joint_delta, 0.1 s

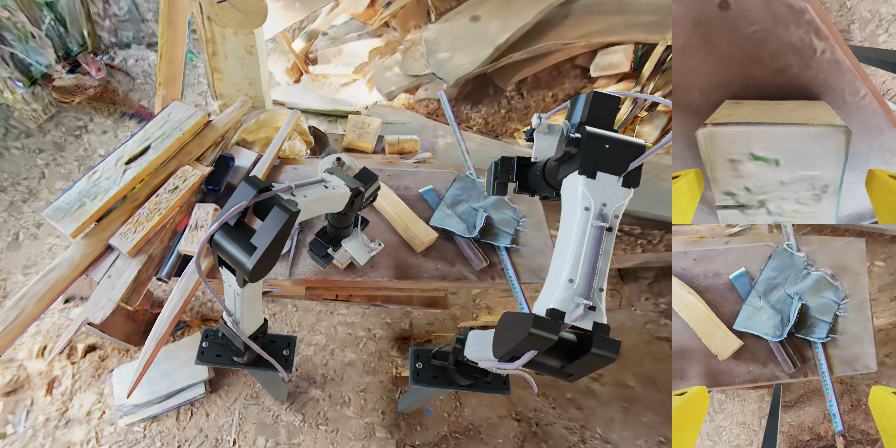R joints -14 78 97 -83 -5 -11, 277 -282 305, 46 -2 -89, -2 -100 2, 94. L joints -35 104 66 -54 0 91, 254 52 36, -1 1 -100, -81 59 2, 93. Camera -179 33 893, 50 3 -86, 9 -100 2

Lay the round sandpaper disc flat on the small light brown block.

L502449557421496491499
